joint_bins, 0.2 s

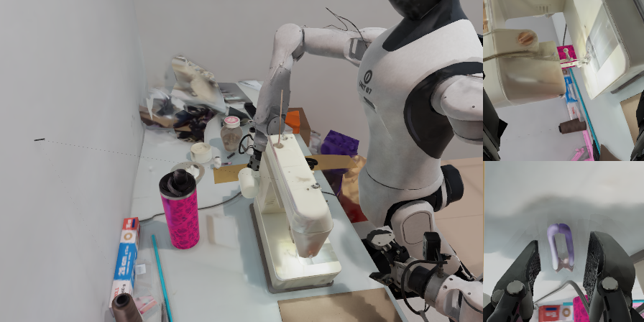R joints 10 -56 -45 -97 -155 -24 -20, 414 -130 14, 23 22 -95, -47 88 9, 37. L joints 30 9 29 -102 123 57 35, 201 330 156, 45 -85 -27, -13 24 -96, 110. Camera 585 813 819, -11 -80 -58, -99 13 0

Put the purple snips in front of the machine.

129 127 126 128 129 129 128 81 128 128 128 128 128 128 128 234
